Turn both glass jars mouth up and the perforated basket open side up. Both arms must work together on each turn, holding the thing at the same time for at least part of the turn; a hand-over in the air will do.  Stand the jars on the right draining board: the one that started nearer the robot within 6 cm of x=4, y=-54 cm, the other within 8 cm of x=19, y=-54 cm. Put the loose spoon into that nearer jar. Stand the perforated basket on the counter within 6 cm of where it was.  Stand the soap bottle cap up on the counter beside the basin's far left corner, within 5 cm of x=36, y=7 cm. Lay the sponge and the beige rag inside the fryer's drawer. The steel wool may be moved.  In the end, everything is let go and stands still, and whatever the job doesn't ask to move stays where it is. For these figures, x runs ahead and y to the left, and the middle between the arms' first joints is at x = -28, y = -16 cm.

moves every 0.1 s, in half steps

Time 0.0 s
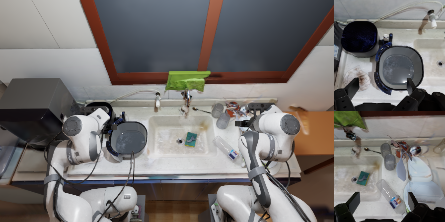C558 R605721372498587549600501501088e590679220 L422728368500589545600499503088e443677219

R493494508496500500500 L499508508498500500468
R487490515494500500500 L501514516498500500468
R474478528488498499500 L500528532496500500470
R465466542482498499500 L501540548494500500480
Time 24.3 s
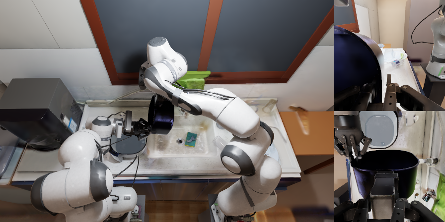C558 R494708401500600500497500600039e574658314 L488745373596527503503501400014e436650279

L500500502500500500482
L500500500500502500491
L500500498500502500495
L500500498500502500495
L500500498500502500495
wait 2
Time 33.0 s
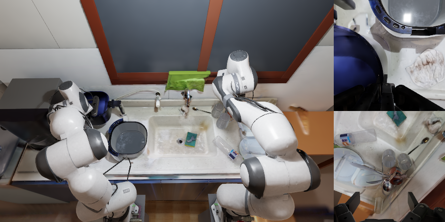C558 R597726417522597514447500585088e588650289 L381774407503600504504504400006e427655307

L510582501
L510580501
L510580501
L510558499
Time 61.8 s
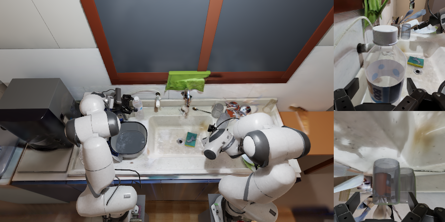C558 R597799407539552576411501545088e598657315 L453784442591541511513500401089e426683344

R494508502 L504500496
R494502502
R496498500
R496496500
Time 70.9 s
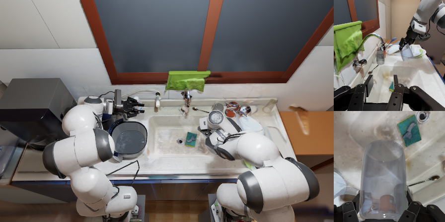C558 R580777395519593533425492566075e585650280 L470744410595530511512501401042e432655307

R476454464463512544490 L574470469499492492500
R474460476467510544490 L574470471498494494500
R473464482469510542490 L574470471498494494500
R471466484469510544490 L574470473498494494500
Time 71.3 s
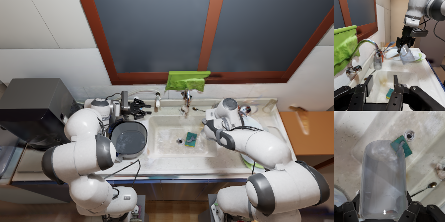C558 R578772393502598519433487573075e590650278 L480742406595528512512501401042e434653301

R467468486469510546490 L574470473498492494500
R463468490469510546490 L572470471499492492500
R458468491469510548490 L572470471499492492500
R456466493469510548490 L572470471498494494500
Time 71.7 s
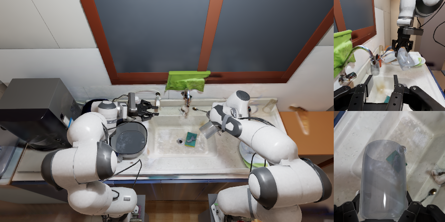C558 R575769392479598506445483582075e593650282 L492739402596526512513501401042e437651295

R454464493471508550490 L570472473498494494500
R452462493470508552490 L572476477498494494500
R450460495472508552490 L572480479498494494500
R450456495472508552490 L571490483498494494500
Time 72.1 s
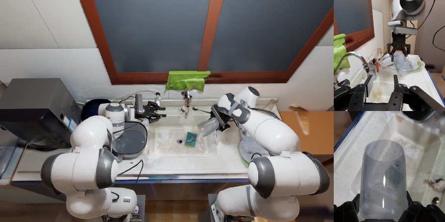C558 R572766391458590496458484589075e594650289 L503736398596524513513501401042e439651291

R448454497474508554490 L571496487498494496500
R448452497474508554490 L573504493498494496500
R450452497474508556490 L572510497500494496500
R452456497476508557490 L572516501
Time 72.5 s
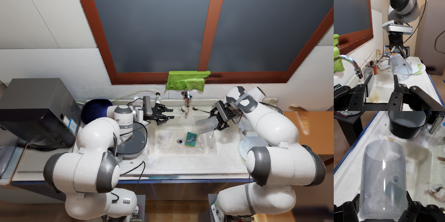C558 R567764391438578489469489595075e595651296 L514737396596523514514500401042e440651290

R454458499476508557490 L572524505
R462462499485504545490 L551520509
R462464499487502543490 L547522511
R462464499489502541490 L545520515
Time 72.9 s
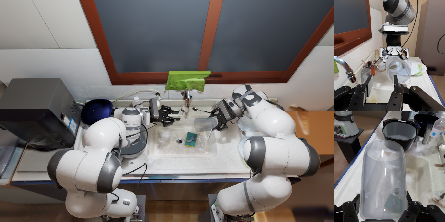C558 R565764391425564486478495597075e595653304 L522741395596523514515500401042e442651291

R460460497489502541490 L545518517
R468460498496500536490 L537512518
R470460500498500534490 L535510520
R470456500498500532490 L533506522
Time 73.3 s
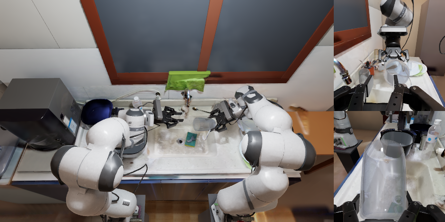C558 R563765391418556486482499598075e595655310 L527743394596523514515500401042e443651293

R470454500498500532490 L533506522
R472454498500500530490 L531506520
R472454498500500530490 L531506520
R472454498500500530490 L529506520
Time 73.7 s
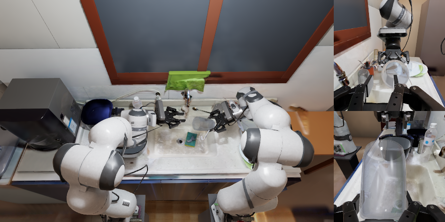C558 R562766391414550486485502599075e595656313 L530744394596523514515500401042e444652295

R472454498500498530490 L529506522
R476452500502498526490 L525504522
R478452501505496522490 L519502521
R478450503507496520490 L515502521
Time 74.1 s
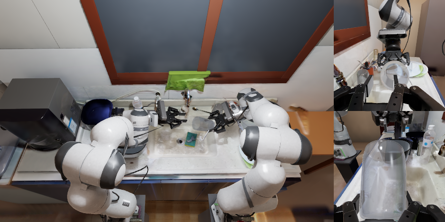C558 R562767391412546486486504599075e596657315 L532745395596523514514500401042e444652296

R478446501509496521490 L513500519
R478446501509496521490 L511500519
R482454497507496516490 L511500515
R486466495503496510490 L507500511
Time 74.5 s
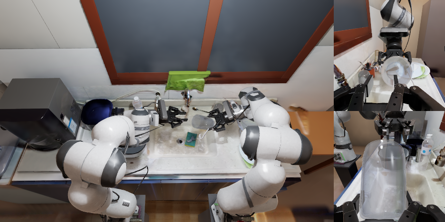C558 R560762392410541487485500599075e596657315 L533745396596522515516500401042e445652297

R488480493502498506490 L504500506
R490488493
R494494494
R498498494
